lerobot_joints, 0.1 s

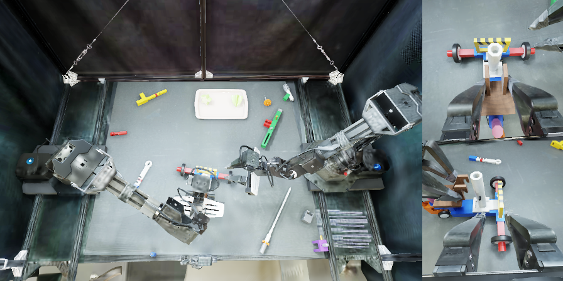R joints 20 -6 57 55 -32 -33, -49 -78 118, 13 86 -49, 99 -17 -3, 26. L joints -30 36 -16 40 88 -119, -109 6 106, 68 -13 -72, -17 -99 3, 31. Camera -319 -5 974, 41 -2 -91, -2 -100 2
{"right_j1.pos": 19.9, "right_j2.pos": -5.8, "right_j3.pos": 56.9, "right_j4.pos": 54.8, "right_j5.pos": -31.8, "right_j6.pos": -32.7, "right_grip.pos": 43, "left_j1.pos": -29.9, "left_j2.pos": 36.0, "left_j3.pos": -16.4, "left_j4.pos": 40.3, "left_j5.pos": 88.2, "left_j6.pos": -119.4, "left_grip.pos": 51}

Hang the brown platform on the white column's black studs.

{"right_j1.pos": 22.1, "right_j2.pos": -0.7, "right_j3.pos": 59.0, "right_j4.pos": 48.6, "right_j5.pos": -42.8, "right_j6.pos": -25.1, "right_grip.pos": 42, "left_j1.pos": -29.6, "left_j2.pos": 37.2, "left_j3.pos": -16.3, "left_j4.pos": 40.4, "left_j5.pos": 88.1, "left_j6.pos": -119.2, "left_grip.pos": 0}
